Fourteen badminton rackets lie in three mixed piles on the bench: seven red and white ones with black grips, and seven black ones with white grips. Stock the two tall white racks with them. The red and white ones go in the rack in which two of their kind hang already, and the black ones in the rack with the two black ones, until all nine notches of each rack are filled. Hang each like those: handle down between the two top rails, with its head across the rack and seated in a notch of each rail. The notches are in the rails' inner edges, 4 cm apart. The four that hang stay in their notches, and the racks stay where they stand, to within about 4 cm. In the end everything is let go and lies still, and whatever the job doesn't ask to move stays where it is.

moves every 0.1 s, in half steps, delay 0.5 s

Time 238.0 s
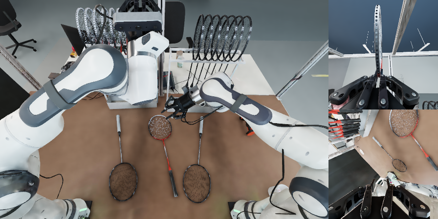C555 R504668356426565480564558450041e619612269 L482539392494446584600500507010e393616275

R521636468524468466500 L482610600483500497491
R521636468524468466500 L485610599482500499491
R522636469524468466500 L485612595479500497491
R522636469524468466500 L484614592477502496491
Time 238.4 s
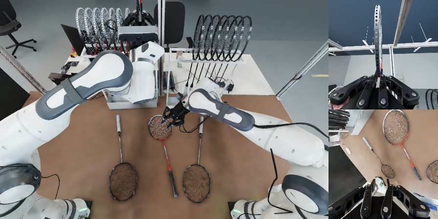C555 R505688352443579478581549468041e615614272 L479555406493451587600500508010e392616278

R524636470524468466500 L482614589472502496491
R524636470524470466500 L480614588471500495491
R523634472523472467500 L479614585469500494491
R524632474520476470500 L483612582468500496491
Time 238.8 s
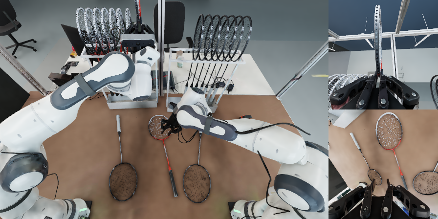C555 R507709348463591481593535488041e610616274 L475573422493458591600501508010e391619284

R522626478517482475500 L484610572468500496491
R522620485515488478500 L487608564469500498491
R523614492509494484500 L489602547470500499491
R523608497507498488500 L493598537473500499491
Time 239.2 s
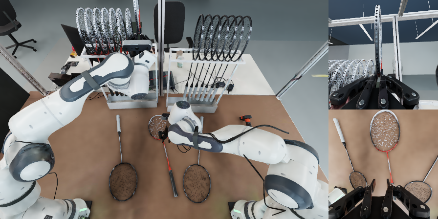C555 R509729344483598489598518509041e603620276 L470592435493470595600501507010e391623290

R522600501504500493500 L498586524479500500491
R521592503503502495500 L502578513483500502491
R519574504502504497500 L505564503487500502491
R517558503502504497500 L508552498492500502491
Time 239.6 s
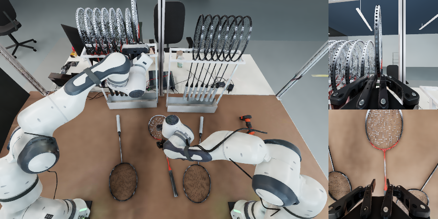C555 R509749340496600497597504522041e596625279 L466611446493485599600499507010e390626296

R517532503 L507532495
R516512504 L506516494
R514500503 L506506494
R514496503 L506500494
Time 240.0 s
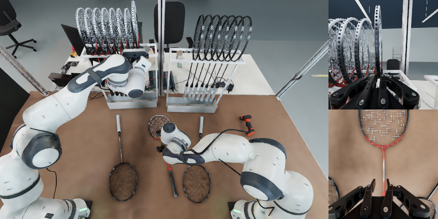C555 R510764339499600498597501524041e590630282 L464624450492494600600499508010e389628299

R516496504 L506500494
R516496504 L506500494
R514496503 L506500494
R512496500 L506500494
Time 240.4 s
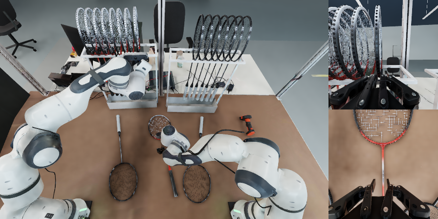C555 R510770339499600498597501524041e588633284 L464629451493497600600500507010e389629299

R509496496 L506500494
R507496495 L505498496
R506496494 L502498497
R506496494
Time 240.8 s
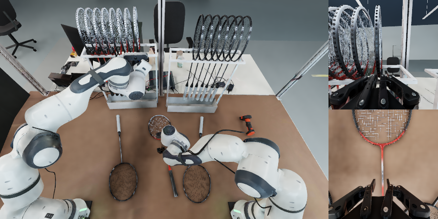C555 R511770340500600499597500523041e588633284 L464629451493497600600500507010e389629299

R505496496 L496496500
R504498498 L496496500
L496496500
L496498500
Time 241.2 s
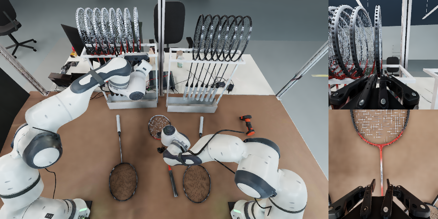C555 R511770340500600499597500522041e588633284 L465630450493497600600500507010e389629299

L496498500
hold
hold
hold
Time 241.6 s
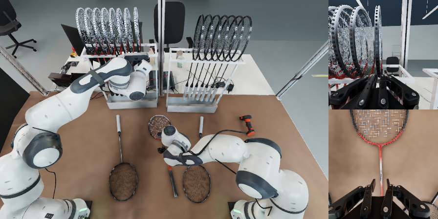C555 R512770339501600499597500522041e588632283 L465629450493497600600499507010e389629299

hold
hold
hold
R499514502 L500502500500500500519
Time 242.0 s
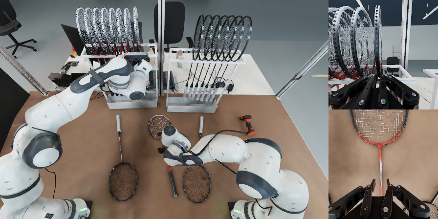C555 R512770339501600499597500522041e589632283 L465629450493497600600500507010e389629299

R496526502 L500502500500500500519
R495538504 L501502489500500500518
R493548505 L503502479498500499509
R489550507 L504506465
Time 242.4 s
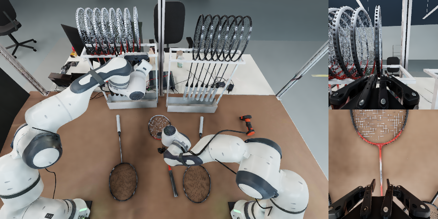C555 R512770339501600499597500522041e588632283 L465629450492497600600500508010e389629299

R485548510 L503506454
R484542512 L502506439
R483538513 L502508428
R481528512 L503508414501500498500
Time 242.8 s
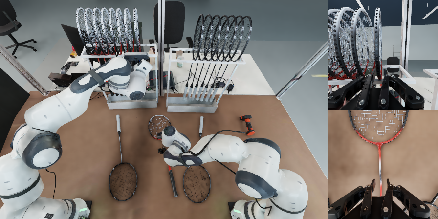C555 R513771339501600499597499522041e588633283 L465629450492497600600500508029e389628298

R481520512 L503506405503498499500
R483514513 L505504399504496505518
R483512513 L507502396505496507518
R484512512502500504460 L509498395509492512515
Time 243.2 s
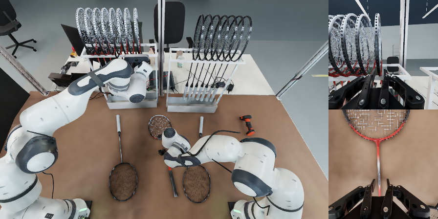C555 R514777338502600498597498522041e586635285 L466628444492498600600501508029e388625294

R485512510501500503460 L511496396510490515506
R492510507500500500463 L514492400511488520500
R494506503500500500473 L516490403513488526500
R499504502500500500484 L518488409514488529500
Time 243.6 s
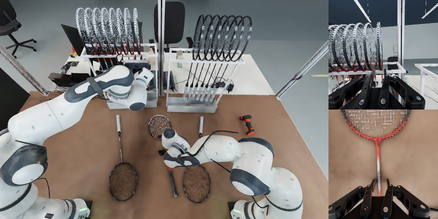C555 R513779338502600498597499522041e585636285 L466628432491496600599504509036e387619285

R504504498500500500493 L520486412514488531500
R504480498500500500493 L523480412514490531500
R504454498500500500493 L527476412515492534500
R505408499500498500493 L528470410516498532500
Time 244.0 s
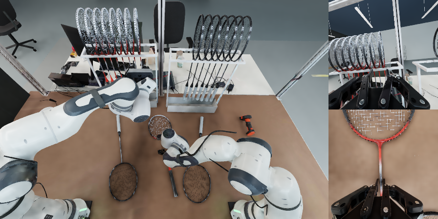C555 R511779340501600499597500522012e585638286 L467627418485490598598512516046e388614275

R510362499499496502493 L529466408516502532500
R520320502498484508493 L526464406515508530500
R530298508498472512493 L525462404514512529500
R544302511497456521493 L523460403513516526500
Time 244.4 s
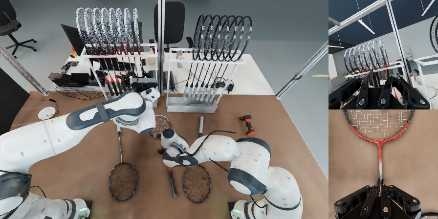C555 R511779340500600499597500522007e585637286 L468625405479482596593526525046e388612269

R555318508495444529493 L526460402509522524500
R559338506495438534493 L528460403508528523500
R560352504495434536493 L528460403505532524500
R554356503497432537493 L522460404504534521500
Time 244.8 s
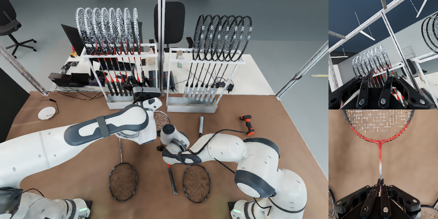C555 R508764343497600502597502526007e590632283 L470621392481473594588537528046e387610261

R547356502499430538493 L520460405502536520500
R539344504502432540493 L519462403502538520500
R532334509505434544493 L520462401502538517500
R519320515509438549493 L520466401502538517500
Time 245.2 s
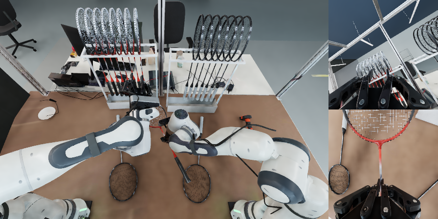C555 R513738351483599500586515549007e603621279 L471615379491468594586545524046e383609247

R510312519512442551493 L522468402500538516500
R501308522514450552493 L523470403499538513500
R496308523516454553493 L523472403500538512500
R490306522520462553493 L526474402500538507500
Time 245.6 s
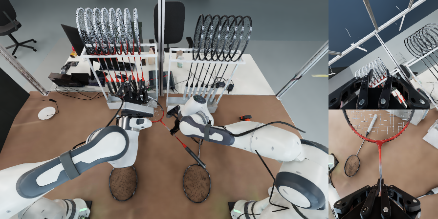C555 R519719357467594494562527573007e613615275 L472609366508467594584553512046e377610230

R486306524522468554493 L529478401500538504500
R480306523524476555493 L531482401499538497500
R478304522524480555493 L533484402500538491500
R475304523524484555493 L534492409501534482500
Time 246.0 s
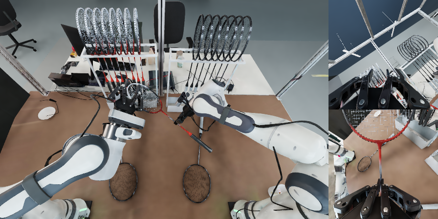C555 R522694363449585489535532588007e619613271 L473602353525468591581559499046e369613218

R474304522526486556493 L535498414500532477500
R470304520529486558493 L535504426500526472500
R467304518533484558493 L534504436499522469500
R456312512541484558493 L538502446500520468500
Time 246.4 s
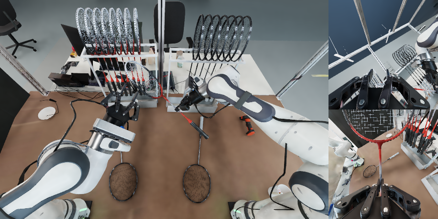C555 R520667371431571491517528595007e622612270 L474597339539467586580559487046e361617210

R447322509548484557493 L542500450501518466500
R433348501556484555493 L554488466503518467500
R422370499562486554493 L562480480502518469500
R408402487565488547493 L569474505500516475500
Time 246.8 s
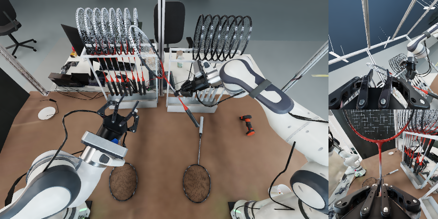C555 R516641377415552497508518598007e623612270 L476596328545462581584548476046e354620208

R403424479567490543493 L577470523501514482500
R406446471566492538493 L579468531500512491500
R410458467566492533493 L580468534500512496500
R431470472554494526493 L573472530499510497500
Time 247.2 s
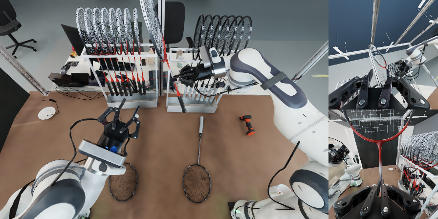C555 R510617379404529500499497600007e623612271 L477595322542453578590533471046e353620208

R447474476543498522493 L564474530500510500500
R471474486530500517493 L554482522500508500500
R487470490518500513493 L548486513500508500500
R495470493510500510493 L543492509502508501500
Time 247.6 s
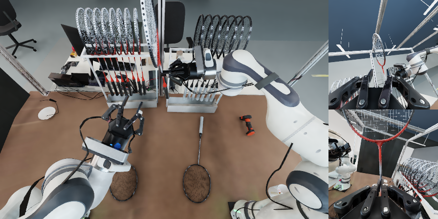C555 R496609376401511500497465594007e620613272 L481591324540449577592524469046e355617211

R499468495507500511493 L541492505502508501500
R499470495506500510493 L539492504502508501500
R500470493506500510493 L539492504502508501500
R500476493505500507493 L535496504500506500500
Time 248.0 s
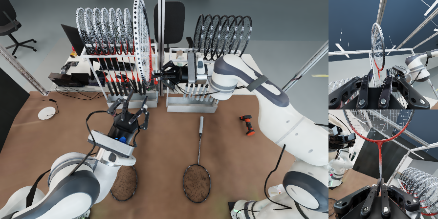C555 R489610373400504499497448585007e618614273 L484589328540449576592523468046e359615215

R500484493 L528500504
R500490493 L518500501
R502496497 L508500498
R504498498 L500498496
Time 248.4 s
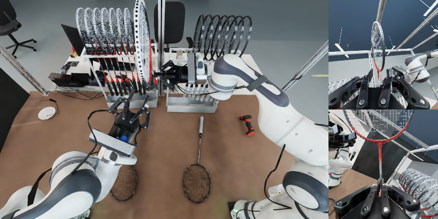C555 R488609373400502499498446584007e618614273 L485588328540449576591523467046e359614216

R504500500 L497498494
R504502500 L496500495
L495500497
R501504498 L495500497
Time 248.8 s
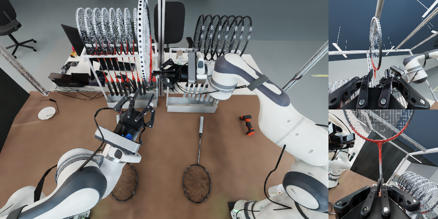C555 R488606373400500499500444583007e618614273 L489588329542449575591523465046e362613219

R501504498 L493500496
R502504497 L493502496
R501504498 L495502497
R501504498 L494504499
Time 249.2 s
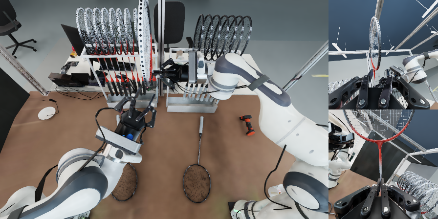C555 R488606373400499499500444583007e618614273 L490588329542449575591523464046e362613219

L496506500
L496506500
L498506499
L498504499
hold
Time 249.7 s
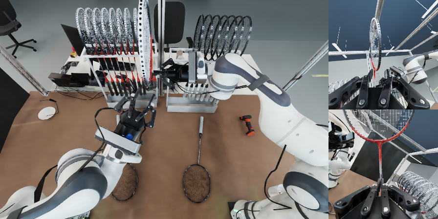C555 R488606373400499499500444583007e618614273 L490587329542449575591523465046e362613219

hold
hold
hold
L501498505500492496500
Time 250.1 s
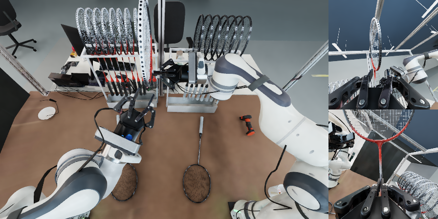C555 R488606372400500499500444583007e618613273 L489588328542449575591523465046e362613218

L503496511500486491500
L506492517501474482500
L511490525501464478500
L519492532500458475500
L524492539500456475500
L526484556497458477500
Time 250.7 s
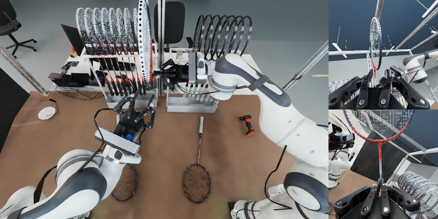C555 R488606372400500499500444583007e618613272 L489588328541449575591522465046e362613218

L525476569496462479500
L521470576495472485500
L518468577494480490500
L513476558494486494500
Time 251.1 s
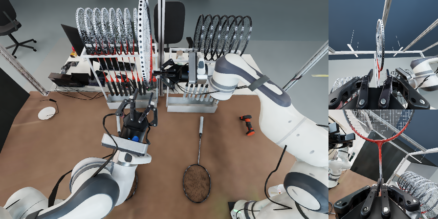C555 R488606372400500499500444583007e618613272 L488587329523443579597511480046e368612221

L510482535496490495500
L512488516498492499460
L509492508500494500460
L509494505499494502460
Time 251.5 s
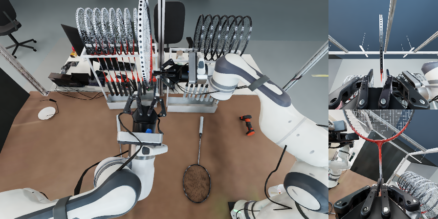C555 R488606372400500499500444583007e618613272 L490584335505442581600502495046e377609231

L508496507499494502467
L508498507498494499477
L505500507498496499486
R503500499500500500527 L501500505498498499490
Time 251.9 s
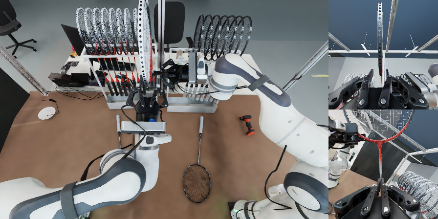C555 R488606372400500499500444583007e618613272 L490582340502443582600499497039e380609236

R505500499500500500527 L500500504500498500490
R528500495500500500526 L495478513500498500490
R553500496500500500516 L492454518
R598516498493502496506 L486408533502498501490
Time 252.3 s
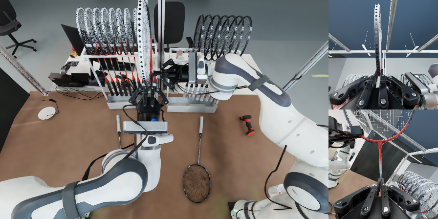C555 R488606373400500500500444583007e618613272 L491581340500443582600500499010e381609237

R634532496487504495500 L483376546502498501490
R633576498469510485500 L482350559501498503490
R619612494456516477500 L483336566502498504490
R587642490443520470500 L487336575502498504490
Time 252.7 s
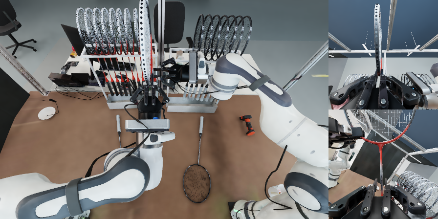C555 R490606373400500501501444583031e619613272 L491581342499444583600499501010e382609239

R563658490439524465500 L493342586
R550662497437528464500 L497360602502500504490
R546660501438528463500 L501374616
R541648500442528465500 L506398626
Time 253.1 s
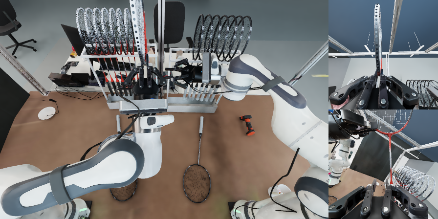C555 R506611377400503506504450587035e624611266 L487564349494443582600498506010e382608242

R538638501445528467500 L509416629500504504490
R531608499455524474500 L514438609500506504490
R524584498465520480500 L516452585500506504490
R514550499478512485500 L521462544502508504490
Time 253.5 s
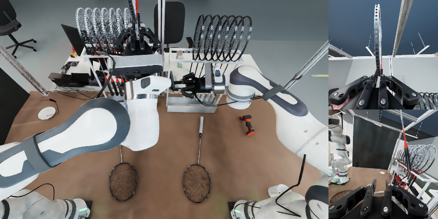C555 R516633378404522515510477597035e627609260 L482542361491443582600498510010e386609251

R506526497489508491500 L524468511504508505490
R501510498494504494500 L529470486505510503490
R499506497496502495500 L529472473507510504490
R499506497496502495500 L529474470507510504490
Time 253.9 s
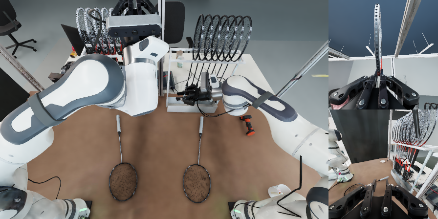C555 R521653379410540519521500598035e627609260 L480533381489445583599499512010e391613267

R499506497 L528476472506508506490
R499504497 L520482477504506505490
L512490486
L506496494
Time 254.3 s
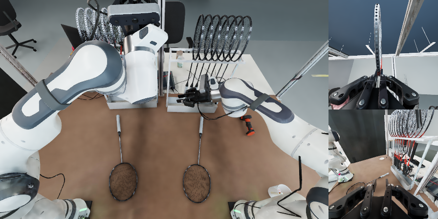C555 R523657380412544519524506597035e627609260 L479532388489446583599498512010e394615273

hold
hold
hold
hold
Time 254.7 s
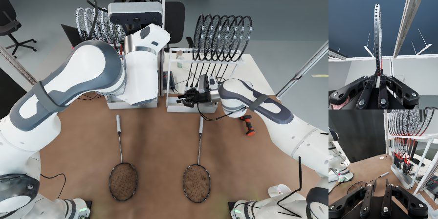C555 R522658379413546519525507597035e627609260 L482529384492444582600500509010e395616273

hold
hold
hold
hold
hold
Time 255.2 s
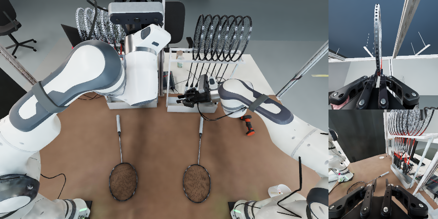C555 R523658379413546520525507596035e627609260 L483529384493444582600500508010e395616273

hold
R510518499496504495506 L496522511
R521538500489508491506 L496544523498502499490
R539572499478518483505 L493572540496502500490
R554600499468524475500 L492592551
R568622498462532469500 L488604562494502499490
R575634497459536467500 L486608568494502499490
R577640498456538468500 L483610578490502497490
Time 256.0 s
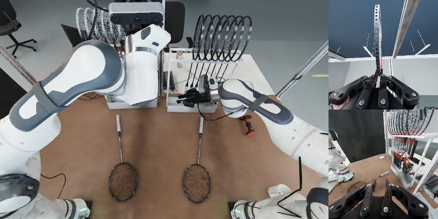C555 R523659379414547520526508596038e627609260 L483529385493444582600501508010e395616273

R579642499456540468500 L483612590489502496490
R578646501455544470500 L486612598487504495490
R577648502457548471500 L488614606487504495490
R573650500460550473500 L490614607484502496490
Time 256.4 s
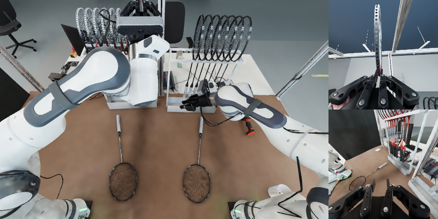C555 R531674379424561520539518590041e627609260 L483543394494447585600502508010e394616275

R572650499462552474500 L491614605482502495490
R571646497465554473500 L494614600479502493490
R570640494467556474500 L495612598477502492490
R571626492469558473500 L494612596474502490490
